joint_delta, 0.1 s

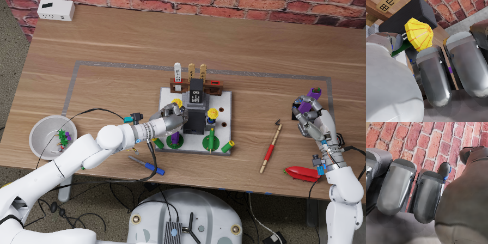R joints -78 -28 26 -115 39 -9 27, 505 -297 318, 37 90 24, -90 28 34, 21, tips -23 -148 238, -20 -175 237, -2 -142 143, 18 -144 136, 36 -150 126. L joints 38 65 38 -128 130 -17 13, 527 62 191, 96 -12 -25, -11 -99 5, 7, tips -40 155 226, -40 168 226, -14 143 136, 7 145 130, 26 151 122. Camera -9 -10 1352, 38 4 -92, 10 -100 0

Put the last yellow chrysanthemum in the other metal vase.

R500500500500500500500502t500499500i500501500m500500500r500500500 L501498502503501502501493t500500500m500500500l500500500
